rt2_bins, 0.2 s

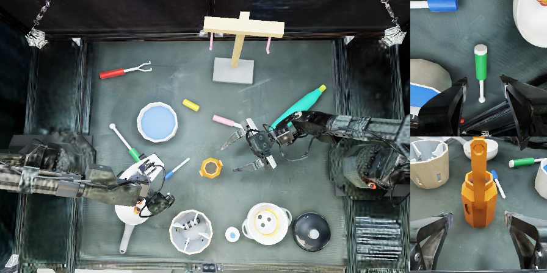R 19 -58 82, -43 81 -40, 89 46 -1, 64. L -3 212 73, 24 20 -95, -65 76 0, 40. Camera -3 -5 843, 11 3 -99, 1 -100 -3

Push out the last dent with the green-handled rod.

0 129 128 128 128 128 128 0 128 128 128 128 128 128 97
